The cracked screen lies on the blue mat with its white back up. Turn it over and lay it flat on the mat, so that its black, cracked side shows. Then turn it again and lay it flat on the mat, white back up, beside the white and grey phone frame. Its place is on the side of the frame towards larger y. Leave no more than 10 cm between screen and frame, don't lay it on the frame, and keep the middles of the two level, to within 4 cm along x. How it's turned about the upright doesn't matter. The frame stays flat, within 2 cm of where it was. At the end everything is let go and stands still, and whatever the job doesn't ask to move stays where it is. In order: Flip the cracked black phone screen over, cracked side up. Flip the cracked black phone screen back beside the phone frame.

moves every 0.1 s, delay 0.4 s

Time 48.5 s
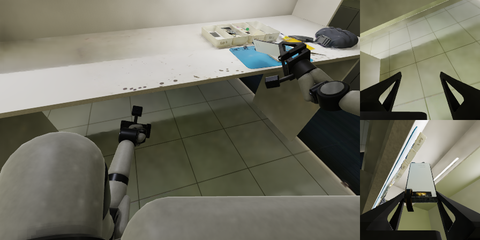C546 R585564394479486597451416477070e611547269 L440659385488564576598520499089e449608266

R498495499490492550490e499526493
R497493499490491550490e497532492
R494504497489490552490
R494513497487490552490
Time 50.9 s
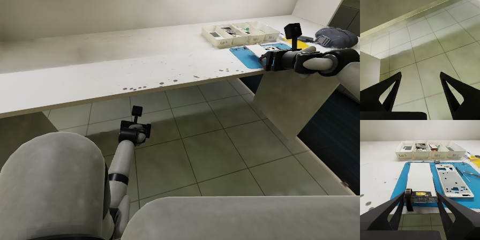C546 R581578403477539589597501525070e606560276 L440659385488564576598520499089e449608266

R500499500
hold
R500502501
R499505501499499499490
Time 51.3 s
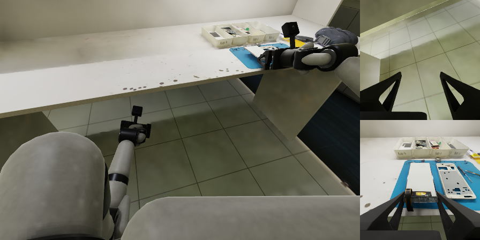C546 R580579404478542588597501525070e605559278 L440659385488564576598520499089e449608266

R498507501498499499490
R498505502498500499490
R499504502498500499490
R499504501
R500502501
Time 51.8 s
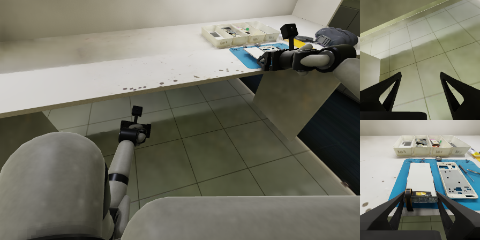C546 R580581404477544587597500525070e604560279 L440659385488564576598520499089e449608266

hold
R500502500499500500521
R499502500499500500521
R499502499499500500516
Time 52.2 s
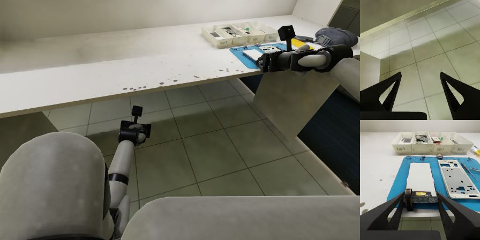C546 R580582405478545586597500525070e604560280 L440659385488564576598520499089e449608266

R499502499
hold
hold
hold
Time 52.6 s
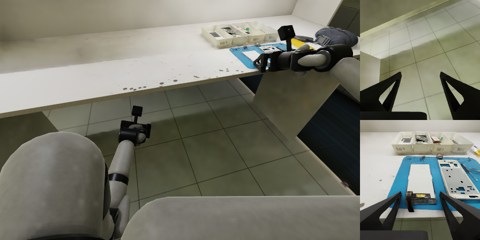C546 R580582405478546586597500525088e604559280 L440659385488564576598520499089e449608266

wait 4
R500492500
R500486500
R503478491
R506470484
R513465473
R518467465
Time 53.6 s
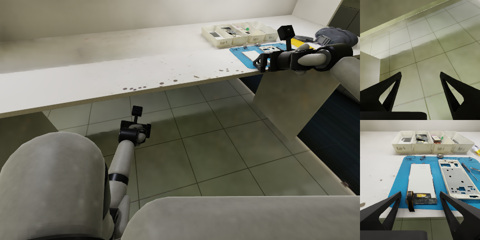C546 R579582404478547585597500525089e604559279 L440659385488564576598520499089e449608266

R514485476
R510498493e504499493
R503499501e499506500
R502497502
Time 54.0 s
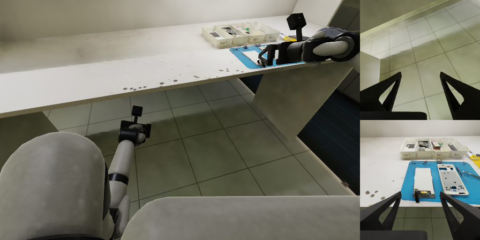C546 R580571396476546585596501527089e608554275 L440659385488564576598520499089e449608266

R503494502
R504493502
R503494501
R501497500
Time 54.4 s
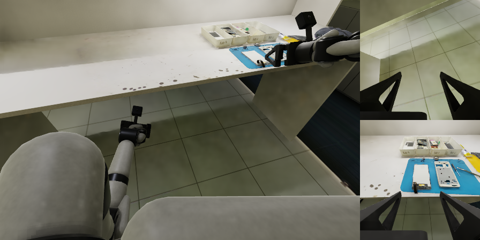C546 R582570392477548585597501526089e611551270 L440659385488564576598520499089e449608266

hold
hold
hold
hold
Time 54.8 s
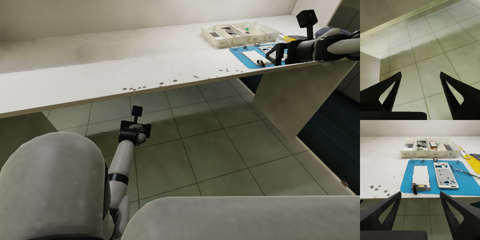C546 R582569392477547585597500526089e611552270 L440659385488564576598520499089e449608266

hold
hold
hold
hold
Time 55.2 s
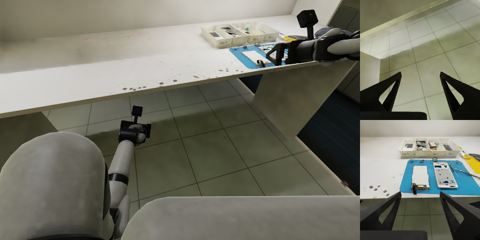C546 R583569392478547586597500525089e611552270 L440659385488564576598520499089e449608266

hold
hold
hold
hold
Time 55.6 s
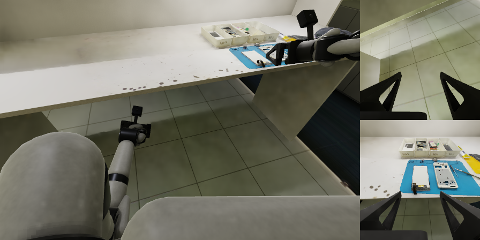C546 R582569392478547586597500525089e611552270 L440659385488564576598520499089e449608266

hold
hold
hold
hold
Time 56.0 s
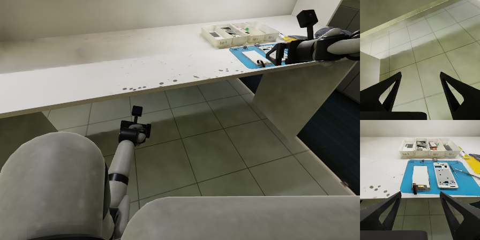C546 R582569392478547586597500525089e611552270 L440659385488564576598520499089e449608266

done
